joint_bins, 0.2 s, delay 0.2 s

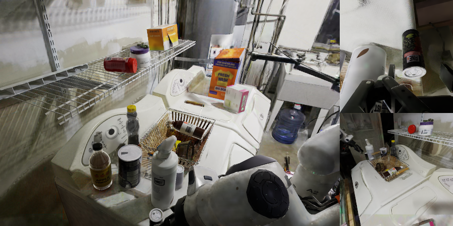R joints -33 -32 86 -142 0 151 70, 392 356 104, 55 -16 -82, 25 97 -1, 67. Camera 270 648 634, 34 -78 -52, -91 -42 5

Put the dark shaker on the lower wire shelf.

110 127 143 130 128 136 128 194
